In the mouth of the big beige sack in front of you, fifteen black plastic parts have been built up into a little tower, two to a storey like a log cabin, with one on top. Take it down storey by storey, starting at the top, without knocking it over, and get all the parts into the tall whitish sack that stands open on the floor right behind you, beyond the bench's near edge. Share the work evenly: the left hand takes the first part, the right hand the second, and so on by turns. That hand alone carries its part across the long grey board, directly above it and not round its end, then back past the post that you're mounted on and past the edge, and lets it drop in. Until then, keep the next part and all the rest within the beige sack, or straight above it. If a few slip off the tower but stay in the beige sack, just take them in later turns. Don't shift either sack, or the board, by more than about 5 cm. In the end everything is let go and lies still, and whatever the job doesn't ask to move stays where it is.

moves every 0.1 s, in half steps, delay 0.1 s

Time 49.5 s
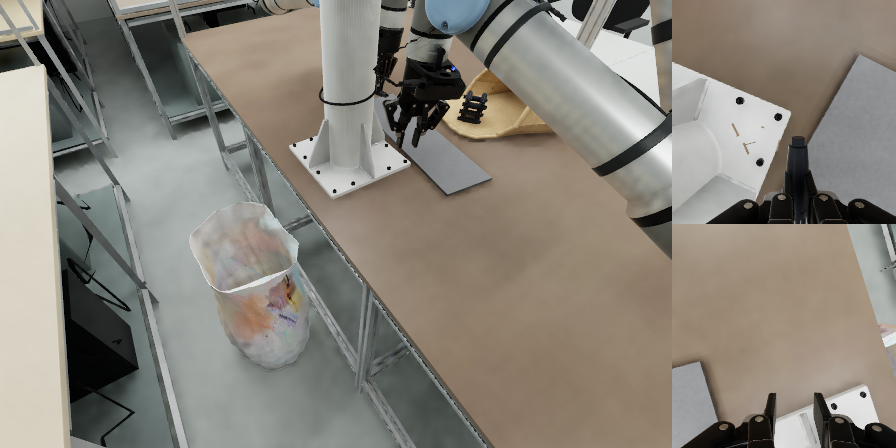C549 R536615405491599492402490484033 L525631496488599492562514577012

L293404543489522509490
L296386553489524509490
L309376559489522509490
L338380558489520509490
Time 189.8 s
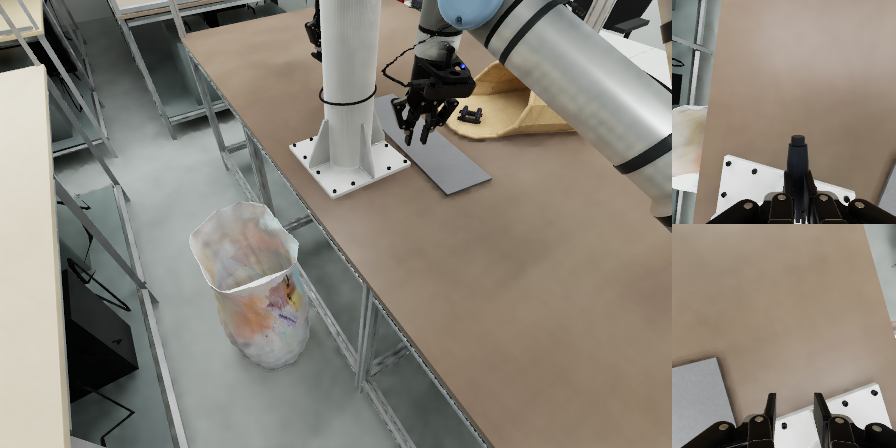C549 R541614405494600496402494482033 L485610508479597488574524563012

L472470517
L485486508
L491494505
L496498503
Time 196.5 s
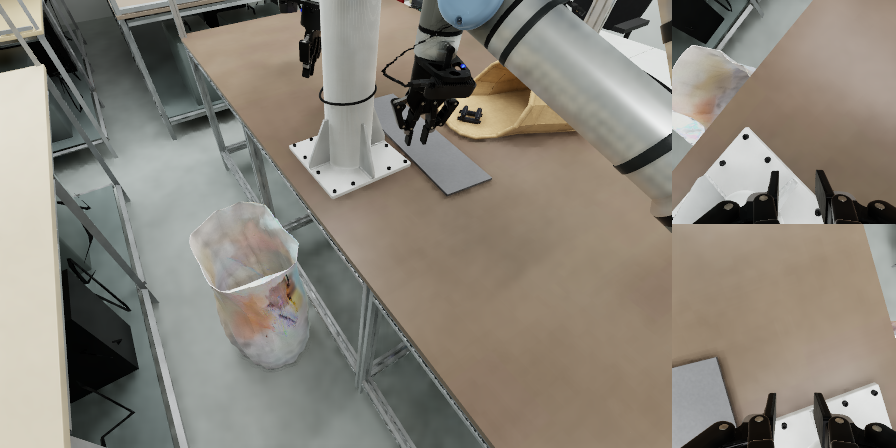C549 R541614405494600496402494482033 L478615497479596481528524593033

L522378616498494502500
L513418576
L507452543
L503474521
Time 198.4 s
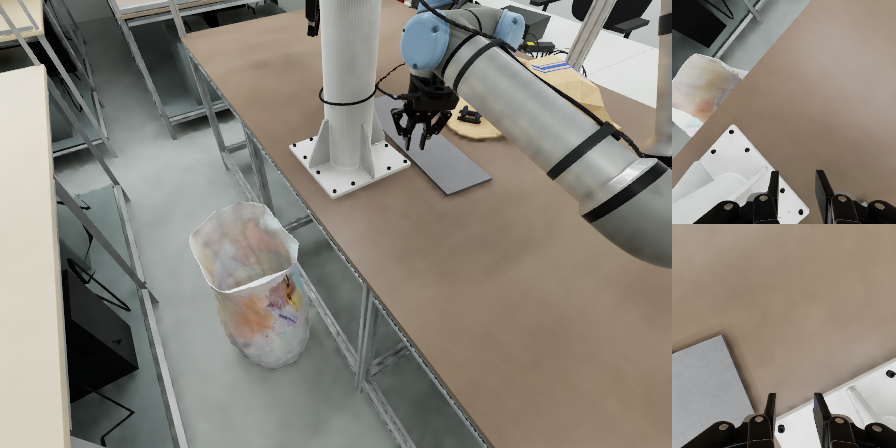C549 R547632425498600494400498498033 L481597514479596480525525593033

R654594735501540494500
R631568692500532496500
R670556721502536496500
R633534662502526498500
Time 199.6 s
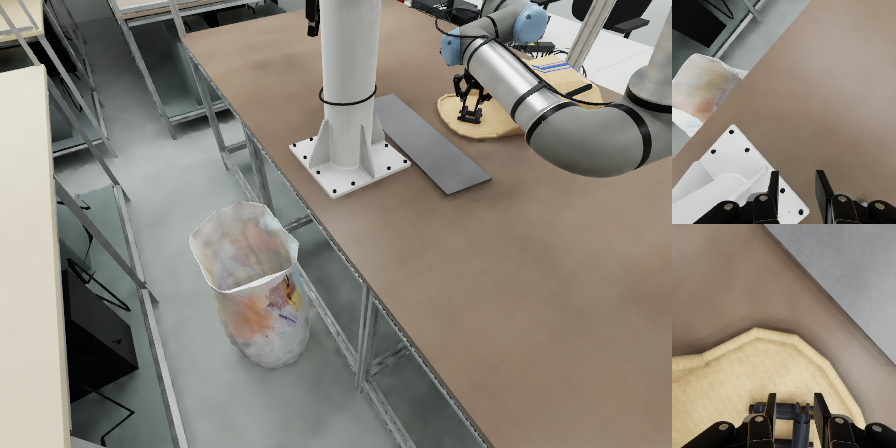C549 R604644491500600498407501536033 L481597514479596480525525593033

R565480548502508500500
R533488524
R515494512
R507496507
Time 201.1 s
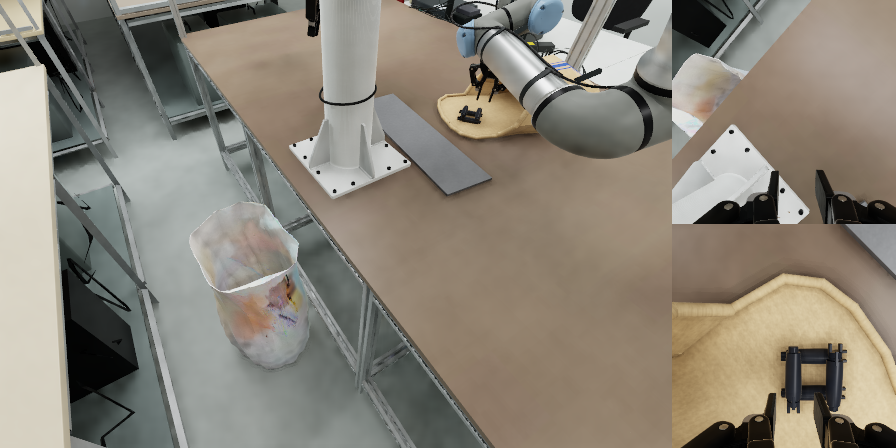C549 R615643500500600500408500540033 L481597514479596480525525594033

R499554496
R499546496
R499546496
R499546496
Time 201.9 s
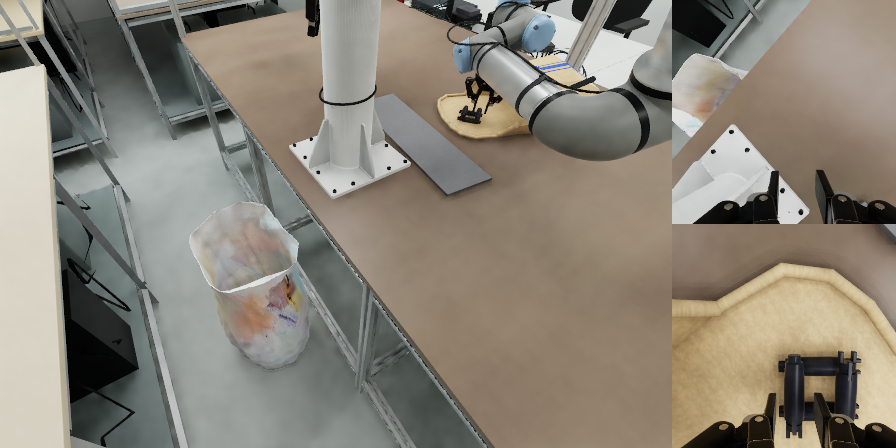C549 R615653500500600500408500540033 L481597514479596480525525594033

R497518494500500500495
R497512494500500500495
R499508494500500500467
R499506496500500500467
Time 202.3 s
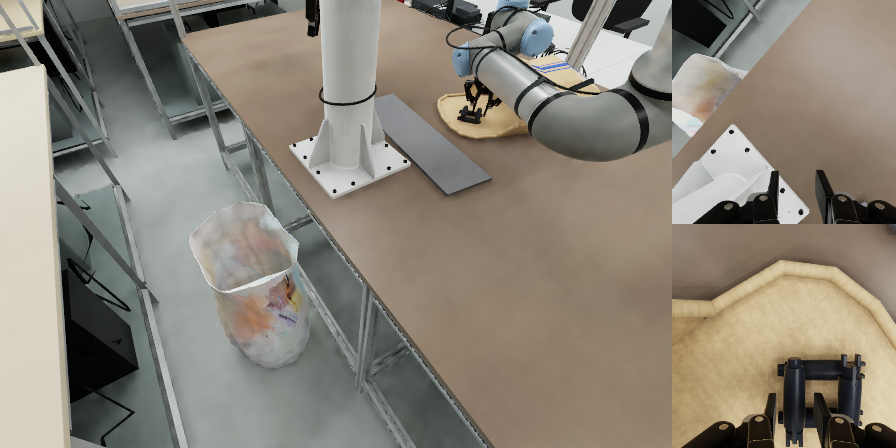C549 R614655500500600500408500540032 L481597514479596480525525594033

R499504496500500500470
R499504496500500500472
R499496496500500500481
R498486498500500500489
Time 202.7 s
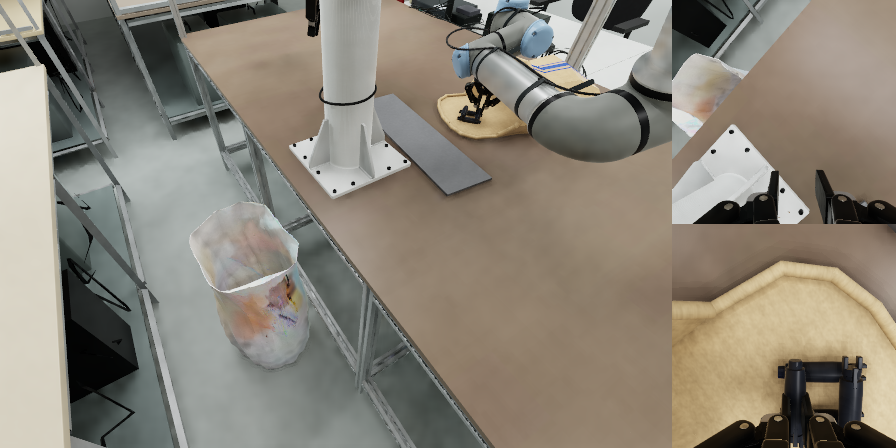C549 R614655500500600500408500540011 L481597514479596480525525594033

R498474498498500500489
R500464500500500500489
R500456502
R502450502
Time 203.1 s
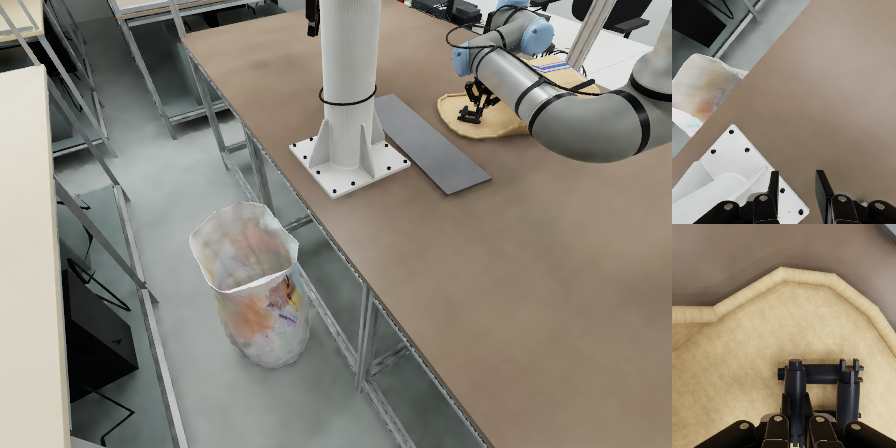C549 R614654499500600500408500540011 L481597514479596480525525594033

R504456502
R504454502
R504454502
R504450502
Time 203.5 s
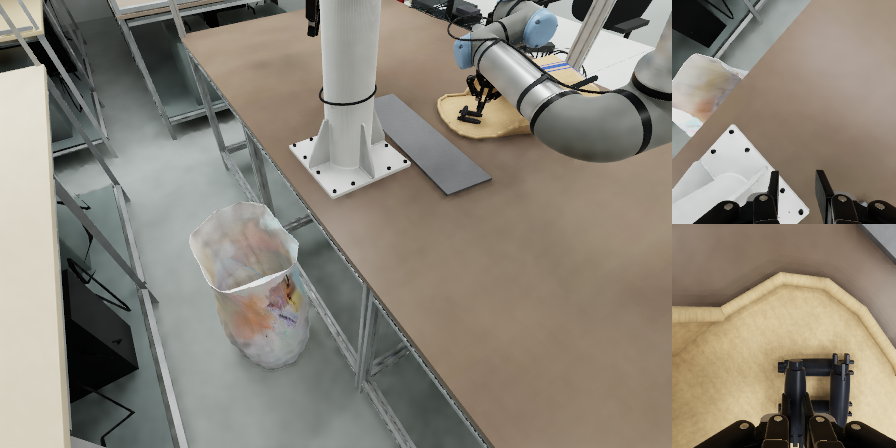C549 R614649499500600500408500540011 L481597514479596480525525594033

R503446504
R503454504
R501464506
R501476506
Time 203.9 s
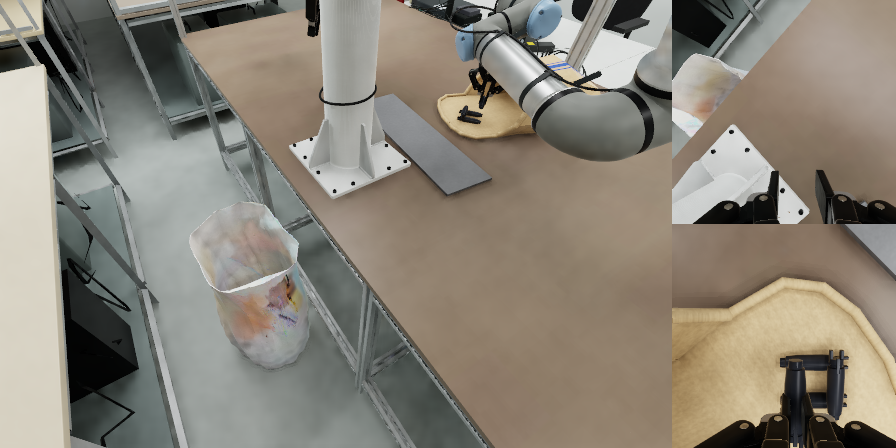C549 R614644498500600500408500540011 L481597514479596480525525594033

R501484504
R501488504
R501492504
R501494504
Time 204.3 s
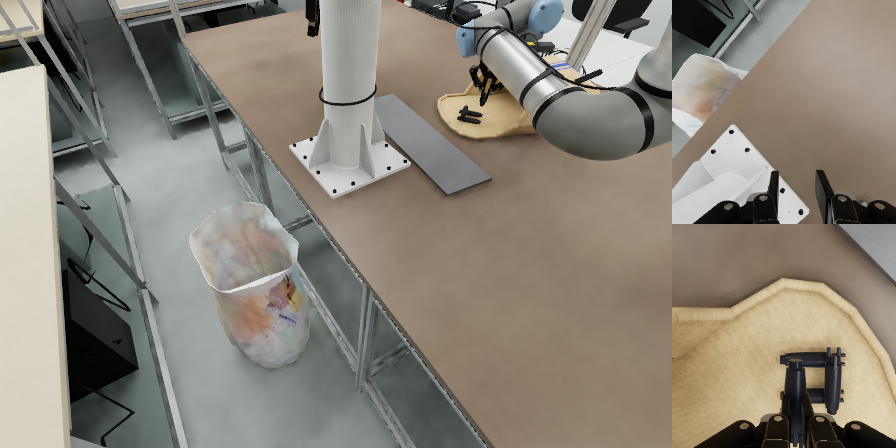C549 R614642499500600500408500540011 L481597514479596480525525594033

hold
hold
hold
hold
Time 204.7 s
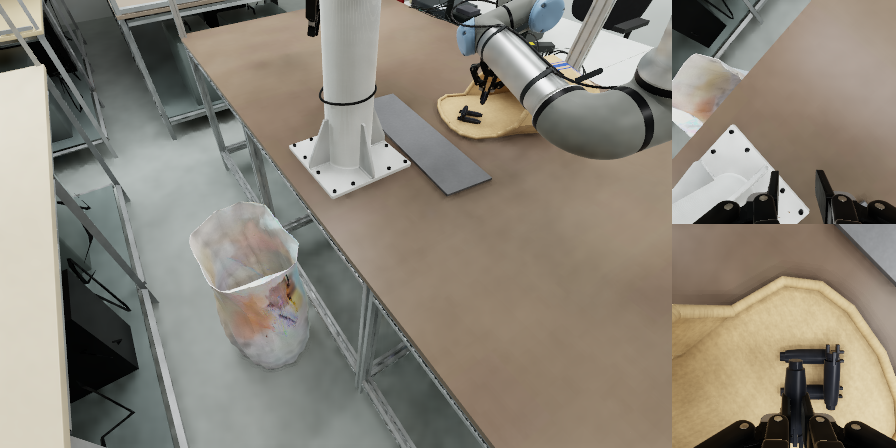C549 R614641499500600500408500540011 L481597514479596480525525594033

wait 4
R487506490498498500490
R454516466496494500490
R402530427494488499490
R344542378492480501490
R290542327492472501490
R323532351494476501490
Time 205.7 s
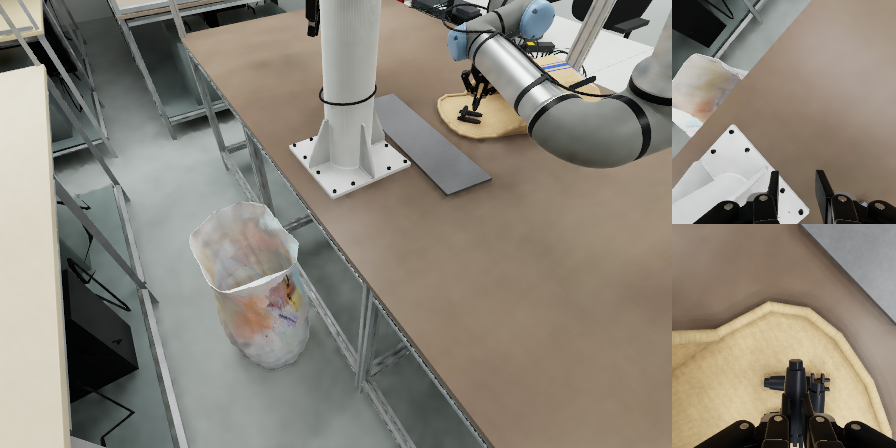C549 R604644492500600498407501536011 L481597514479596480525525594033

R299518316494470501490
R352508359496478501490
R327490319496472501490
R310466279496466503490
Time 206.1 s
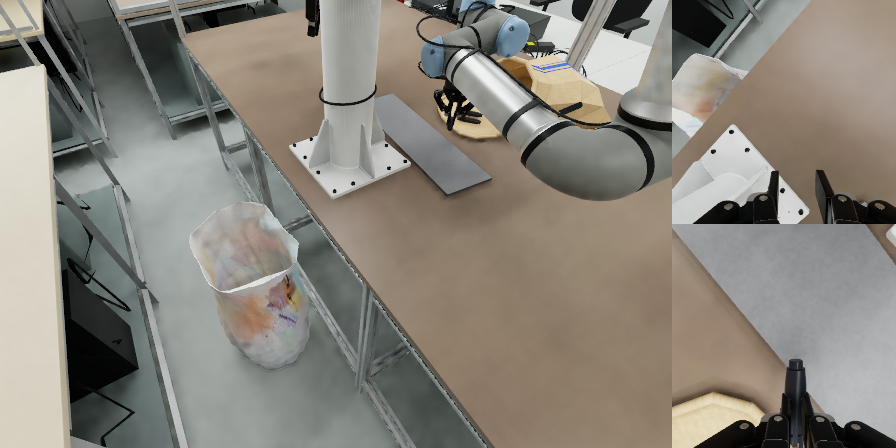C549 R582647473500600496403501525011 L481597514479596480525525594033

R344466315496472501490
R337440284498466504490
R387448341498474502490
R384422316500470504490
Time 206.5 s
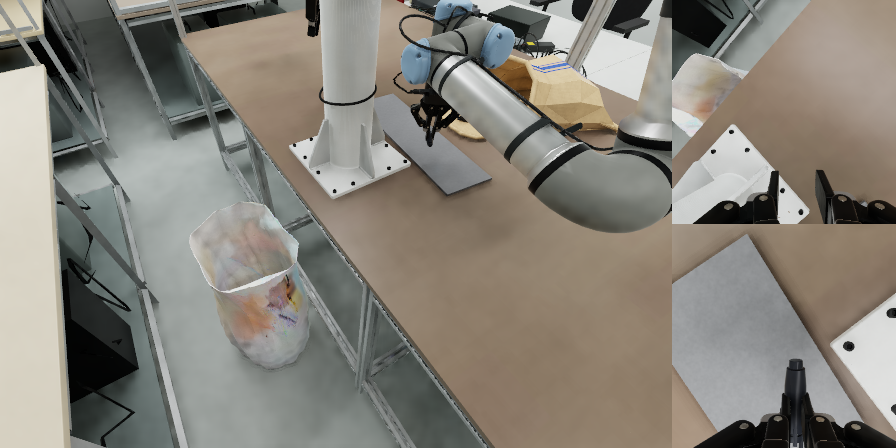C549 R561644449500600494401500513011 L481597514479596480525525594033

R390396303501466506490
R415410340501472506490
R426392336503470506490
R442382348503470508490
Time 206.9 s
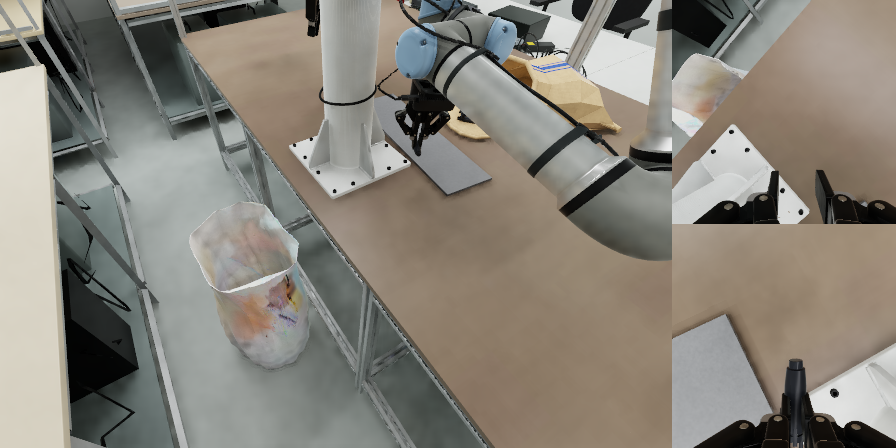C549 R548634428498600494400498500011 L481597514479596480525525593033

R455376357505470509490
R469384377505474509490
R481406409503480506490
R491436442501486504490
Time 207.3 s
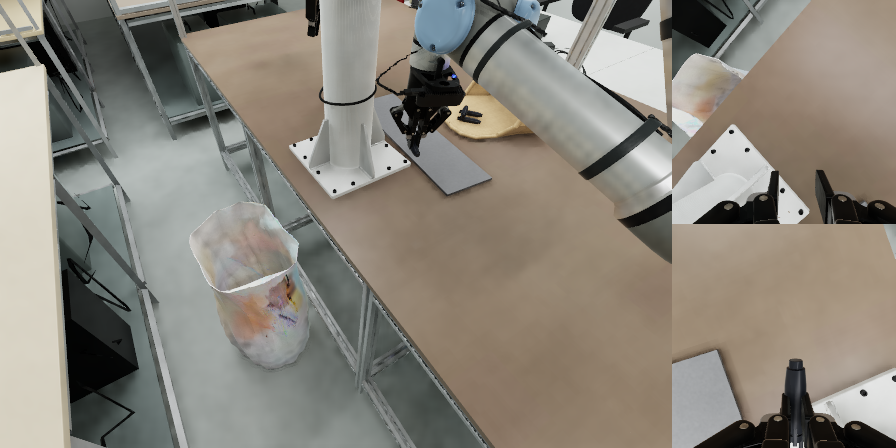C549 R542620410496600496401495488011 L481597514479596480525525593033

R496462467502492502490
R500480484
R501490492
R500494496
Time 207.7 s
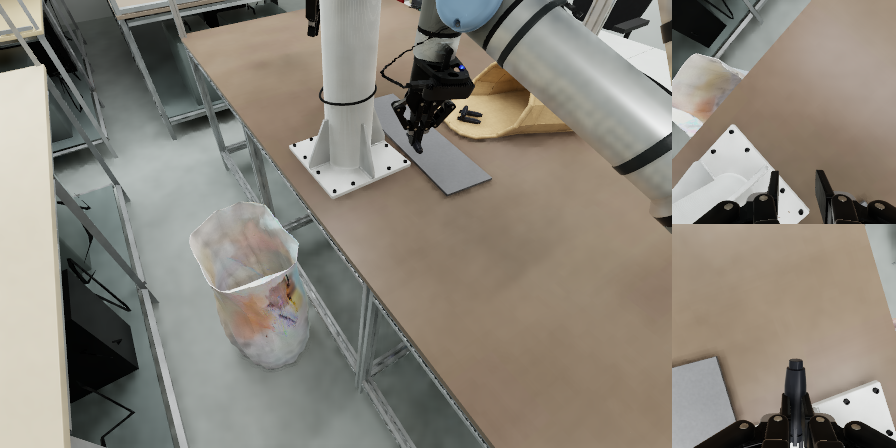C549 R541614405494600496402494483011 L481597514479596480525525593033

R500496498
hold
hold
hold
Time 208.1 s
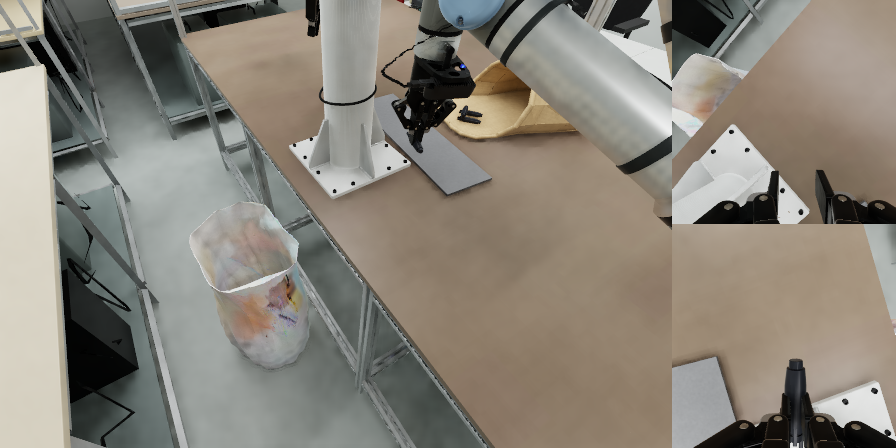C549 R541614405494600496402494483011 L481597514479596480525525593033

hold
R492508501
R465526508500504502490
R423554517500510504490
R370584526501518506490
R316612534503524508490
R264632537502530512490
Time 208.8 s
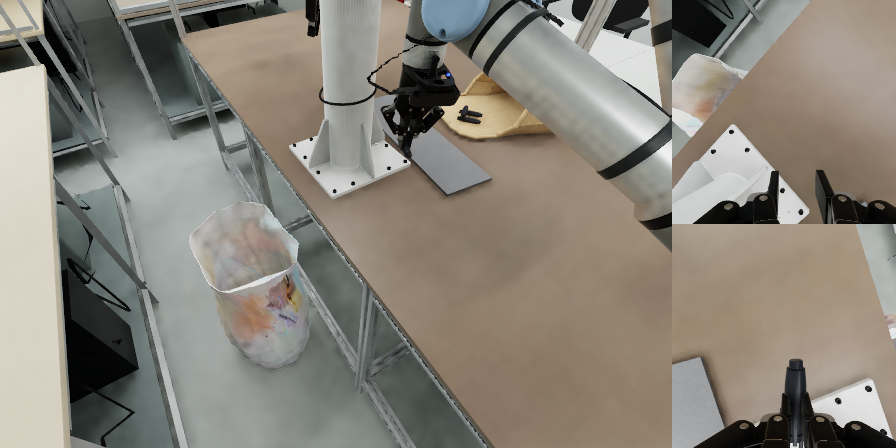C549 R533619406493600497401493487012 L481597514479596480525525593033

R303606528503526510490
R271610526502528512490
R241608522500532512490
R288586518501526510490
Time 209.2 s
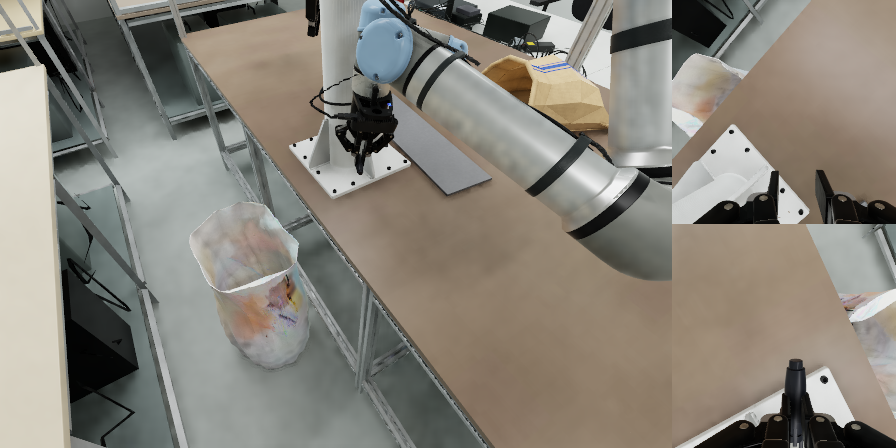C549 R508633410489599499401489498012 L481597514479596480525525593033

R252586513500530512490
R229580508498534514490
R280560505499528512490
R256554500498530514490
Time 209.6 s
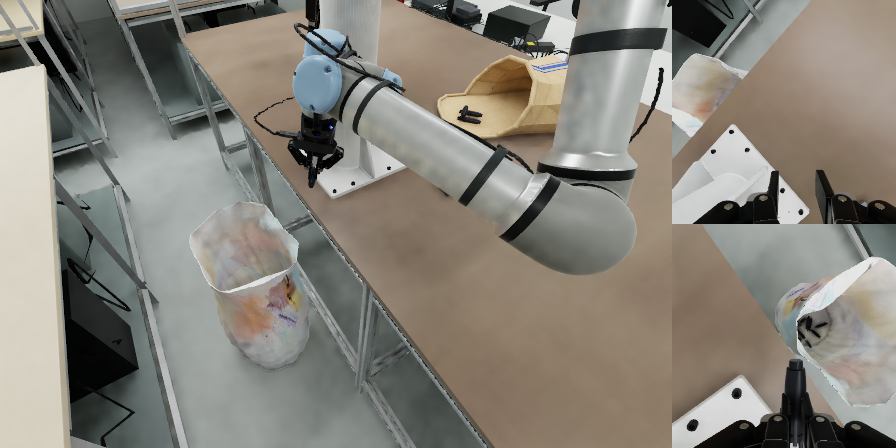C549 R479644412484599500402484510011 L481597514479596480525525593033

R251544495498530514490
R301532495499524510490
R296524491497526512490
R308516488497524510490
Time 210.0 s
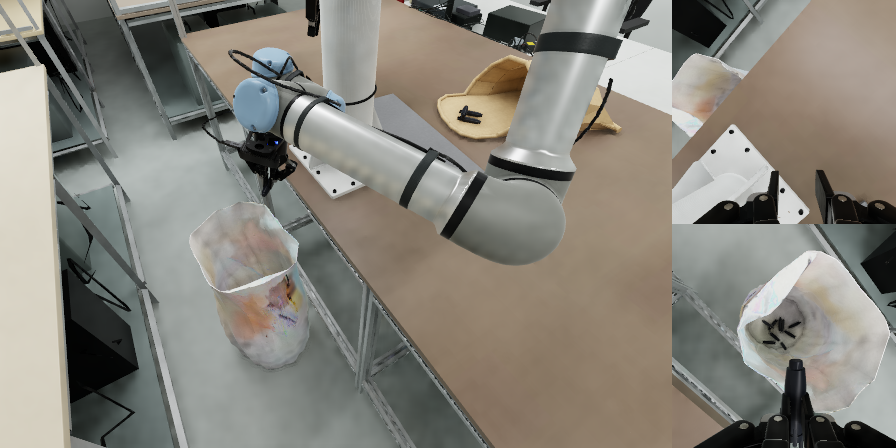C549 R451650411479598502405479522011 L481597514479596480525525593033

R322510488497522510490
R356504490497518508490
R400502494499512506490
R440500497500508504490
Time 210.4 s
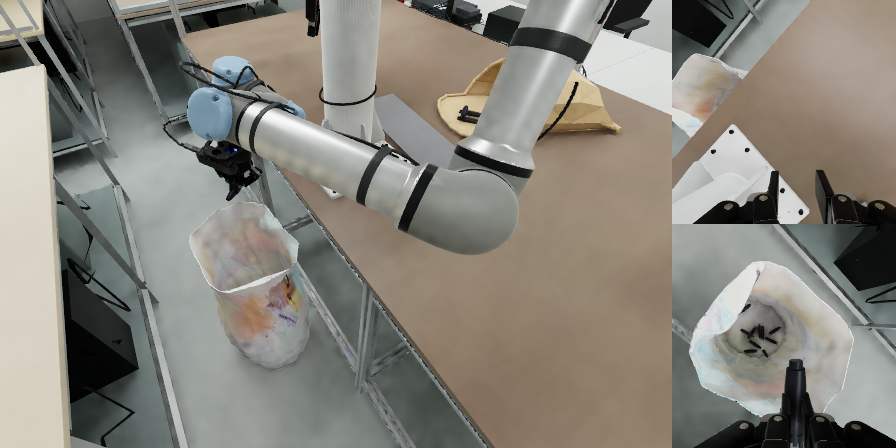C549 R430652410476597503408476531011 L481597514479596480525525593033

R468498498
R484498500
R490498501
R494498501
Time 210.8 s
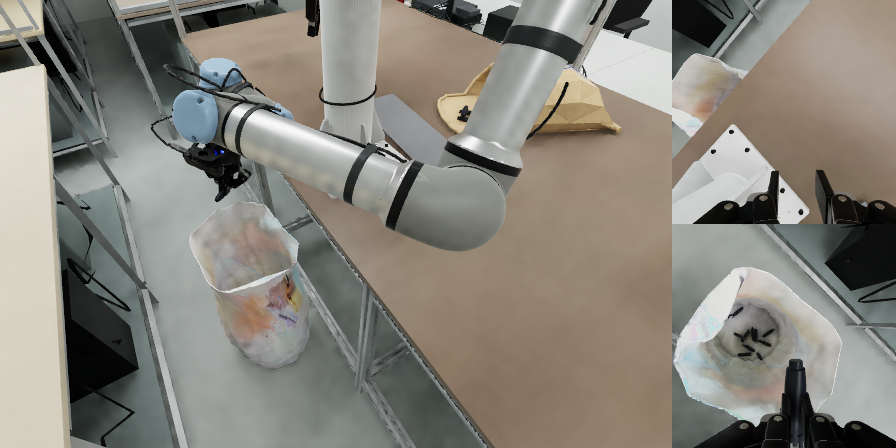C549 R425652409475597503409475533011 L481597514479596480525525593033

R496498501
hold
hold
hold
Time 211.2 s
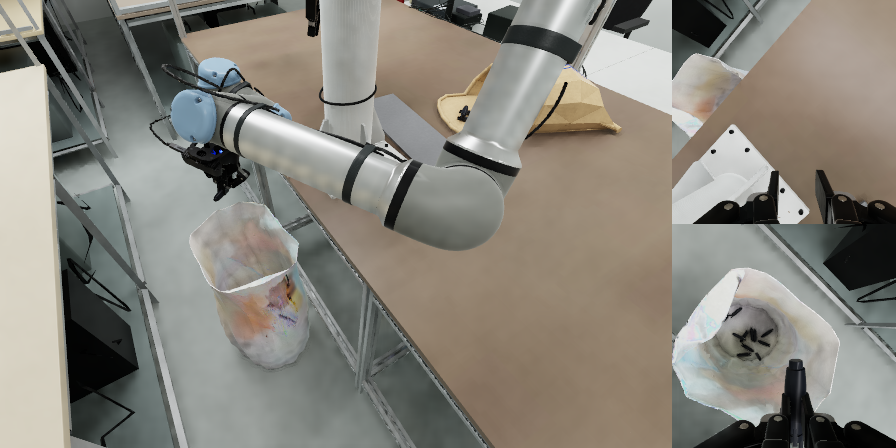C549 R425652409474597503409475533011 L481597514479596480525525593033

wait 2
R502500500500500500522
R502500500500500500522
R502500500500500500522
R502500500500500500522
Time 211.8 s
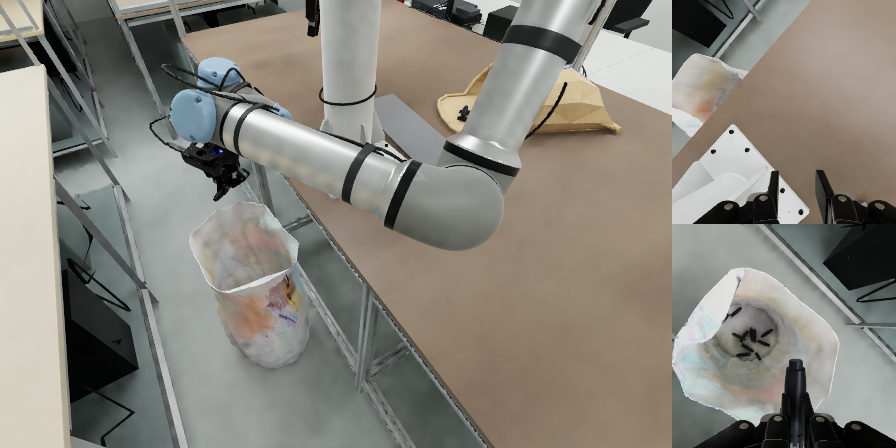C549 R425652409474597503409475533013 L481597514479596480525525594033

R500500500500500500519
hold
hold
hold
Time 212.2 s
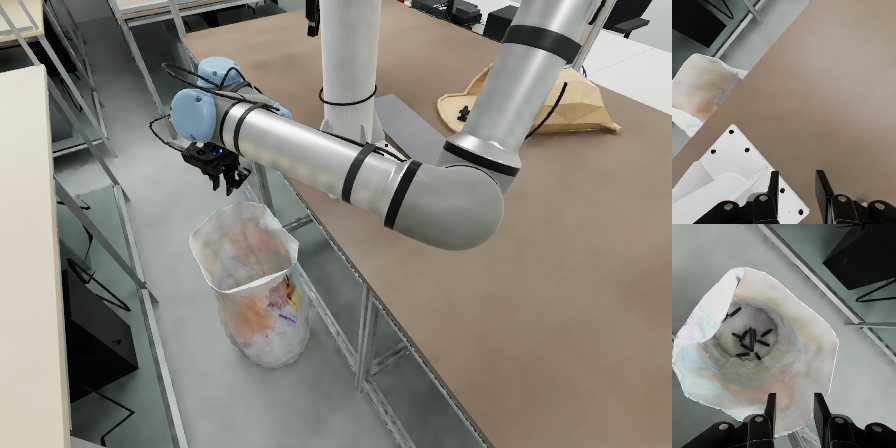C549 R425652409474597503409474534033 L481597514479596480525525594033

hold
hold
R510502499
R536502502
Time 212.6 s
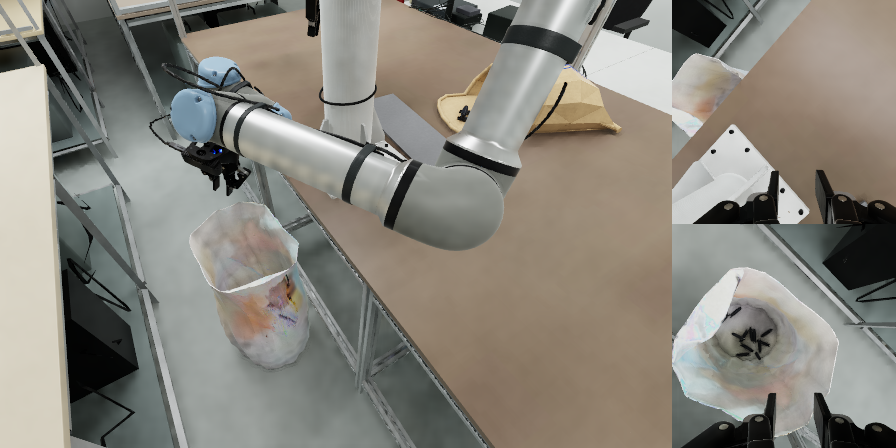C549 R425652409474597503409474534033 L481597514479596480525525594033

R574502505499500496500
R624496511499502494500
R674490514499504492500
R720480515499504490500
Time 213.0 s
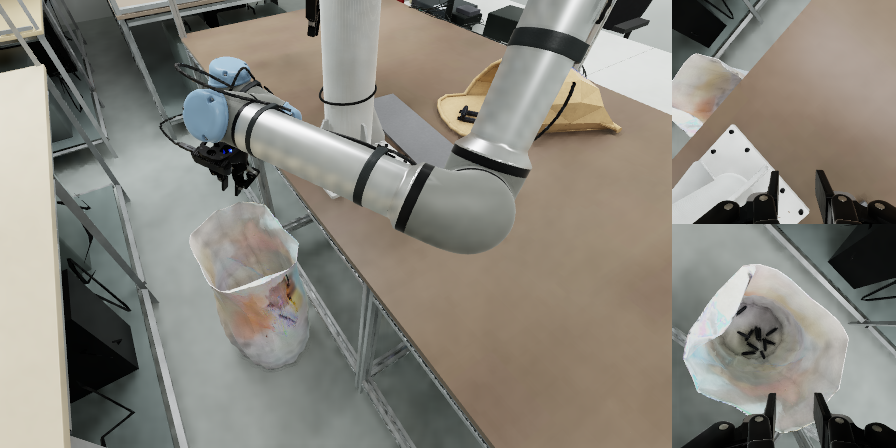C549 R432652410475597503409476534033 L481597514479596480525525594033

R760464512501506490500
R710466510501504492500
R733450507501504492500
R754432503499504490500
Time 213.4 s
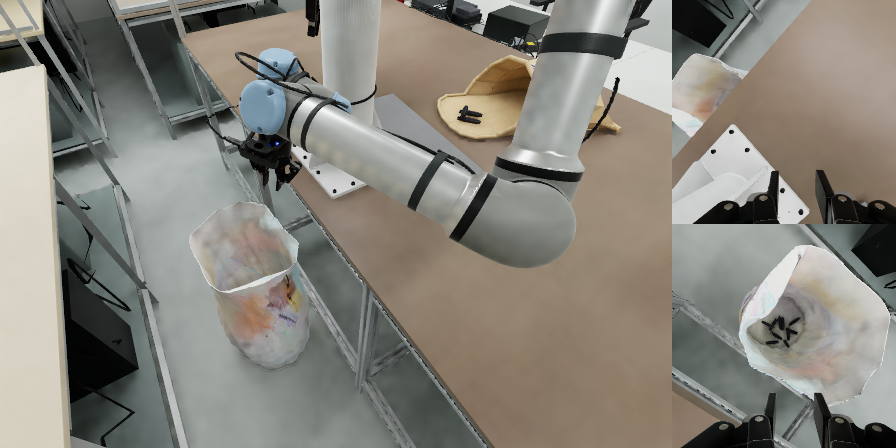C549 R459649411479598503409479535033 L481597514479596480525525594033

R705442501499504492500
R732422497499504490500
R749402493499506490500
R698416493499504492500
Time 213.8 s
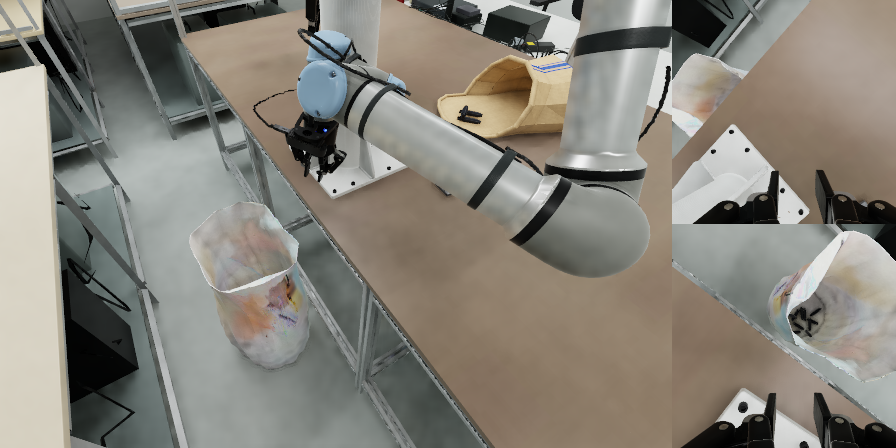C549 R486642411483599503409483537033 L481597514479596480525525594033

R717396489499506492500
R722382483499506492500
R675402486501504494500
R682390482501504492500
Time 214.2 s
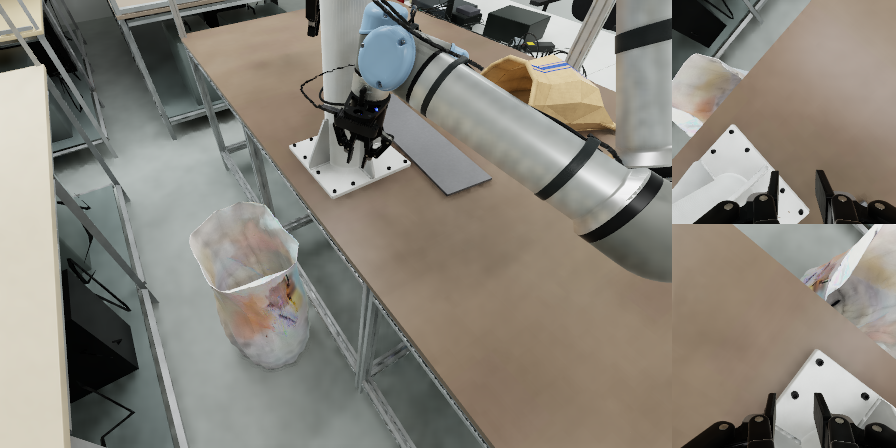C549 R513630410487599503409487539033 L481597514479596480525525594033

R674386481501504492500
R668382481499504492500
R648390480499504494500
R613412484499504496500
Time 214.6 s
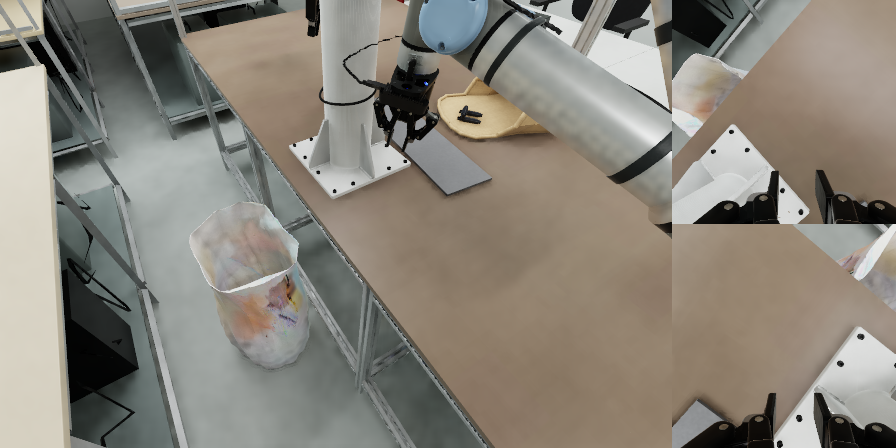C549 R534617408490599504409489540033 L481597514479596480525525594033

R574440489
R543464495
R522480499
R510490499
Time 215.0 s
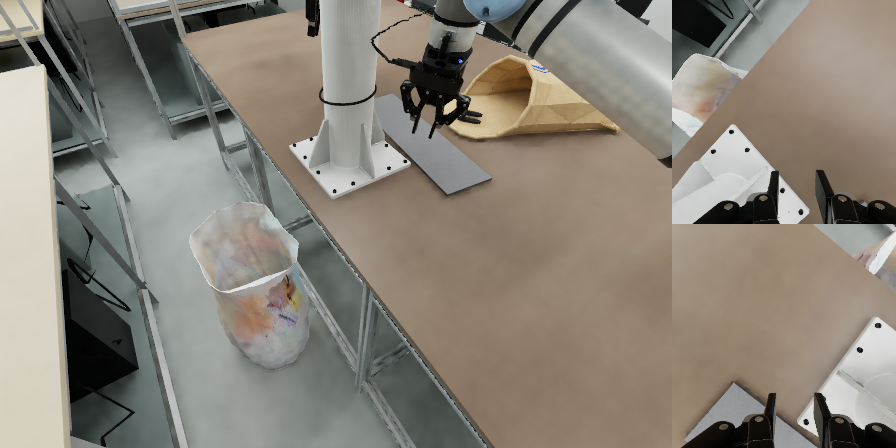C549 R544609406491600503410491542033 L481597514479596480525525594033

R506496501
hold
hold
hold
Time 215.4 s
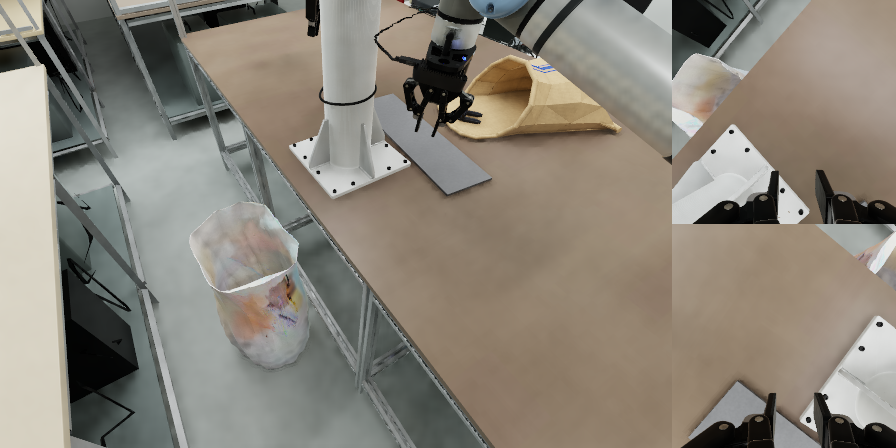C549 R545608406492600503410491542033 L481597514479596480525525594033

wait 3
L504506499502498500500
L515522492504492500500
L531546482506482501500
L554574468510470501500
L582604456514458502500
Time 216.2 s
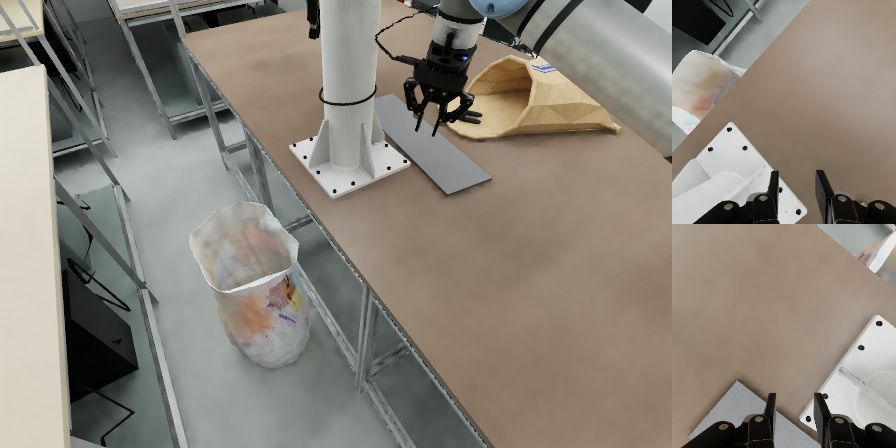C549 R546608406491600503410491542033 L482600513479596480522524595033

L612628445518448500500
L645646439520436500500
L679658438522428499500
L713660438522420499500
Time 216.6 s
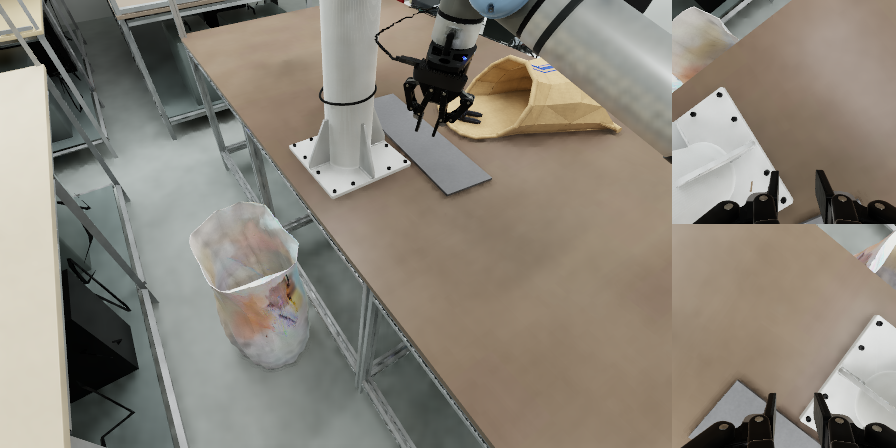C549 R546608406492600503410491542033 L494614507483597483502517598033

L673622453518436498500
L697616458518432498500
L722606463518428498500
L760604470521418497500
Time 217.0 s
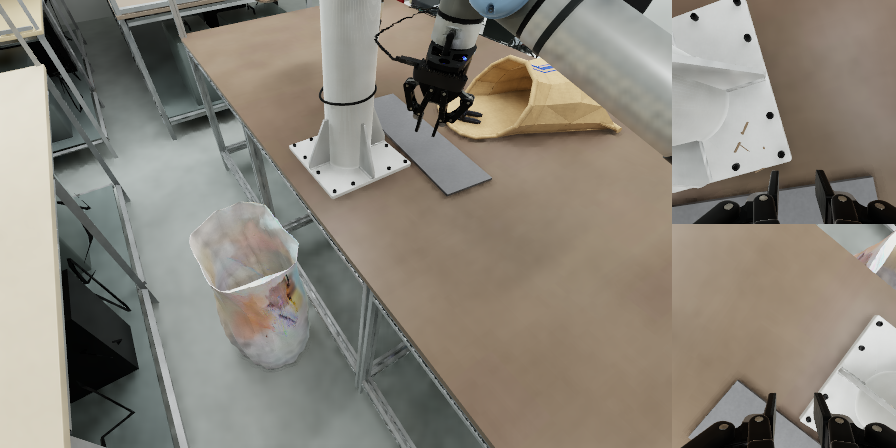C549 R545608406492600503410491542033 L517631501488598487473509596033

L712578478515434496500
L733566487515430496500
L746550497515428494500
L769538505515422494500
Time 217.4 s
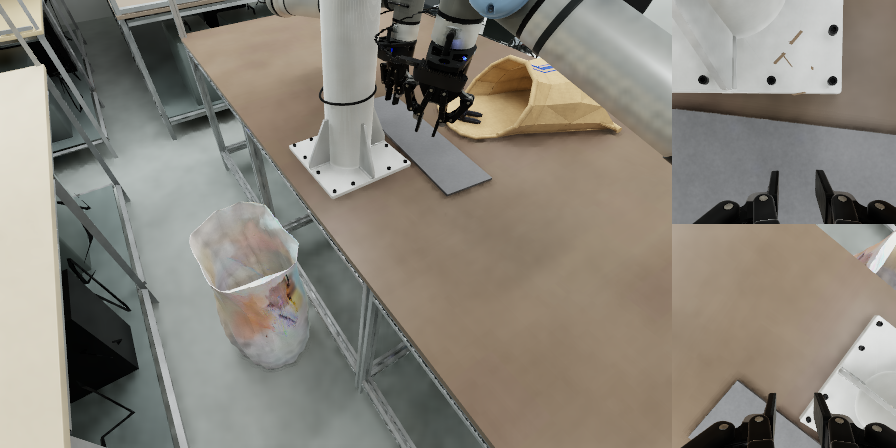C549 R545608406492600503410491542033 L544642498492599492446503584033

L715524507513438496500
L718510515511438495500
L711496520511440495500
L710486526509442493500
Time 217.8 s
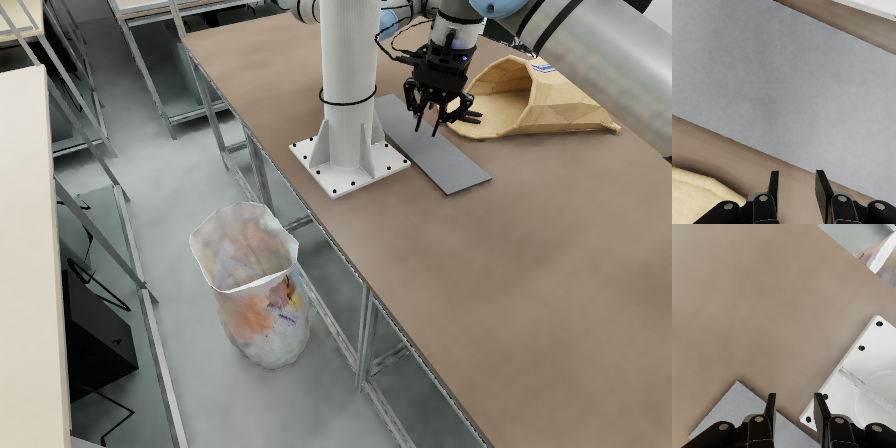C549 R545608406492600503410491542033 L572646499496600496424500565033

L698480529509444493500
L670476527507452493500
L626478522505464495500
L583484514502476496500
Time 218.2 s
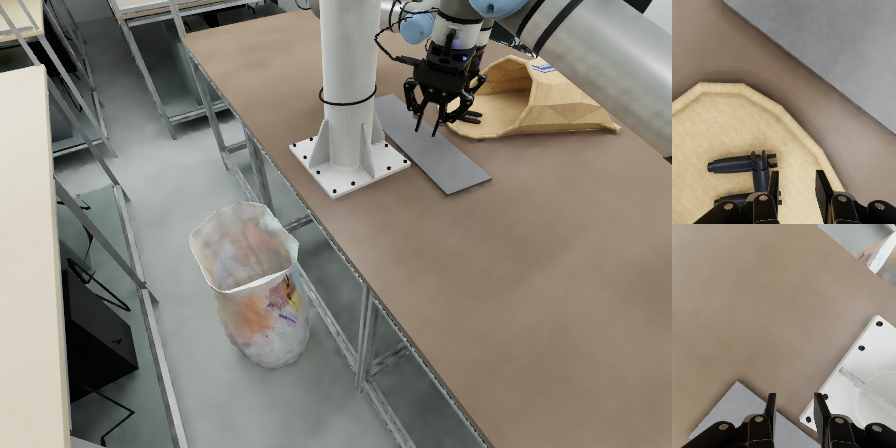C549 R545608406492600503410491542033 L595645502499600499411500547033

L549488508502486498500
L528492503500494500500
L514494502
L508496501
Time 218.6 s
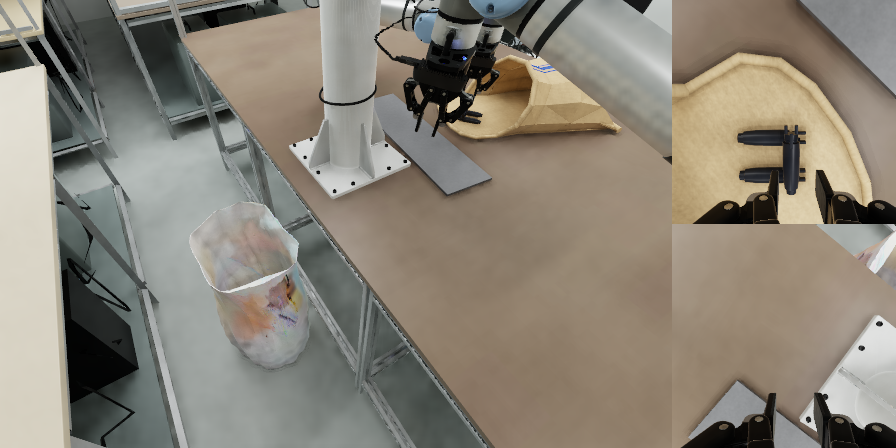C549 R545608406492600503410491542033 L603643503500600500408500540033

L506498501
L504498500
hold
hold
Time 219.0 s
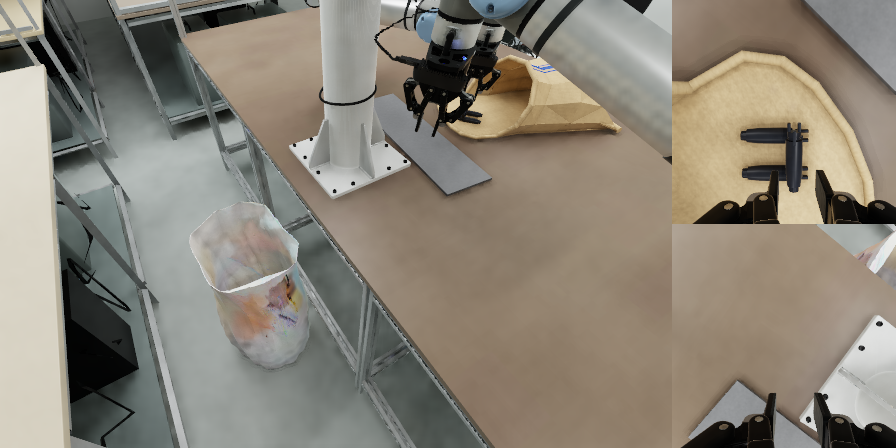C549 R545608406492600503410491542033 L604643503500600500408500539033

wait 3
L498512500
L498524500
L498536500
L496546500
L494550499
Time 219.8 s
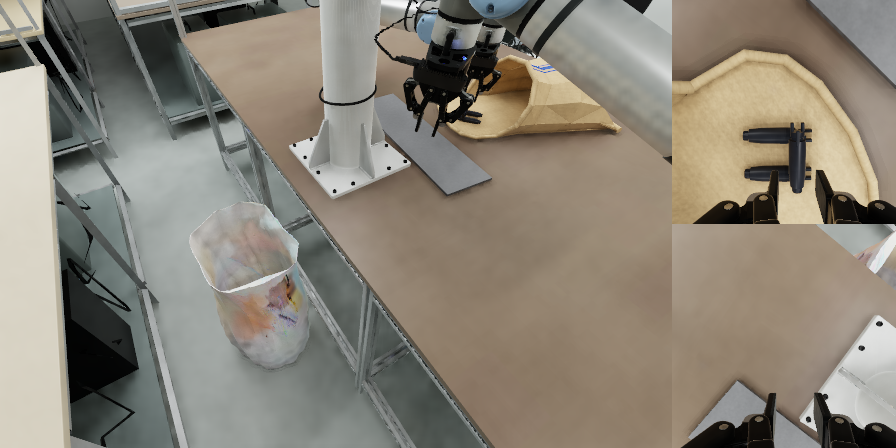C549 R545608406492600503410491542033 L604645503500600499408500540033

L494552499
L494552499
L494548499
L494544501
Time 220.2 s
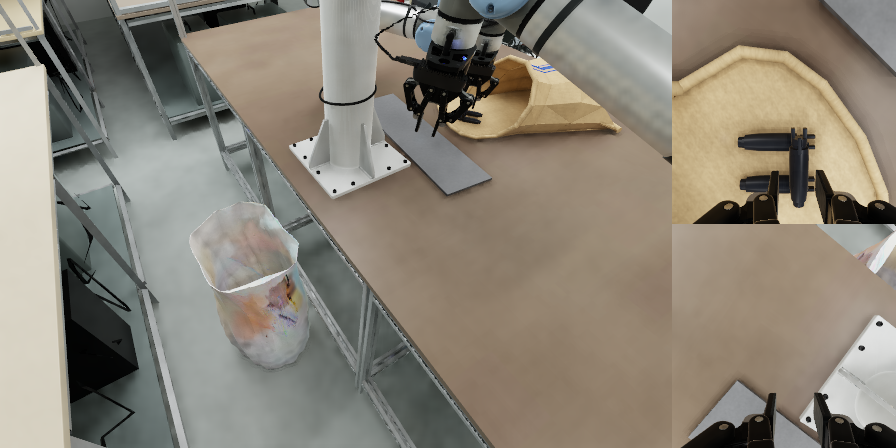C549 R545608406492600503410491542033 L604650503500600499408500540033

L494536501
L494528501
L496520501502500500495
L496514501502500500495
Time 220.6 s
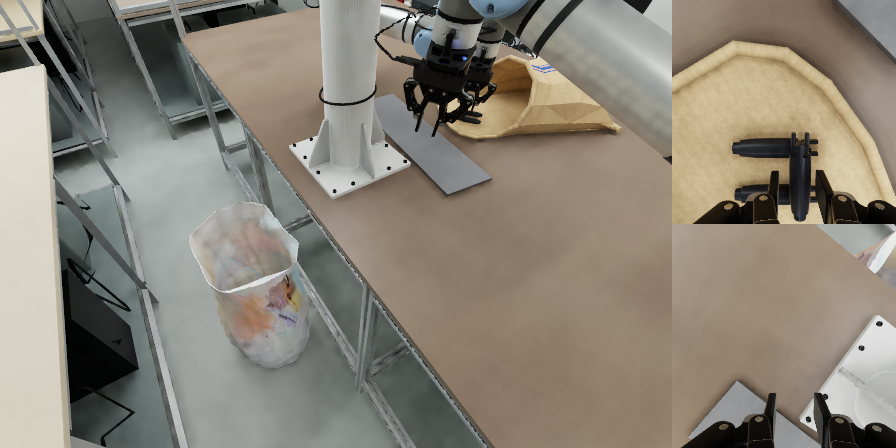C549 R545608406492600503410491542033 L604654503500600499408500540033

L496510500502500500467
L496506500500500500467
L496504500500500500471
L496502500500500500472
